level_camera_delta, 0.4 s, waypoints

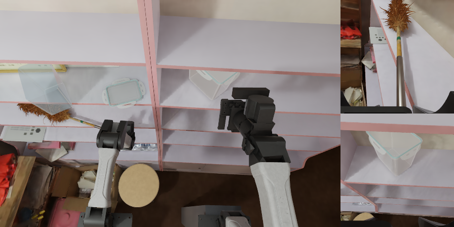R 223 628 281, 0 64 77, 100 0 1, 74. L -326 1143 409, -83 40 39, 32 -24 92, 56. Camera 1465, 2 90 43, 100 -2 0

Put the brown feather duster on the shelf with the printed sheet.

R500500500 L503518508501500501498
